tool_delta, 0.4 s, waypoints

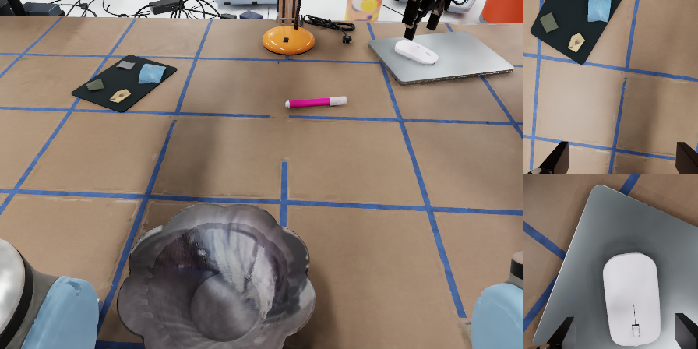R 385 404 841, 0 100 -1, 81 0 59, 82. L -212 154 584, -2 100 -3, 100 3 8, 88. Camera 481, -1 73 68, 100 1 0

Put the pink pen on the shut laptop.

R485379478500500570501
